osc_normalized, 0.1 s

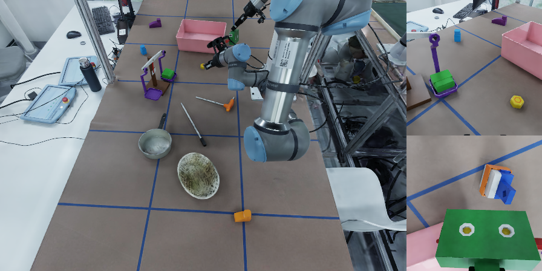R 231 -291 205, 61 4 -79, 32 90 29, 29. L 384 67 200, 48 -58 -66, -74 -67 4, 36. Camera 366 1136 1015, 2 -59 -81, -100 -4 0

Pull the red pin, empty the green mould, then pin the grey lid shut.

[0.124, 0.106, -0.009, 0.073, -0.003, 0.099, 1.00, 0.048, -0.003, 0.032, 0.014, 0.026, -0.048, 0.17]
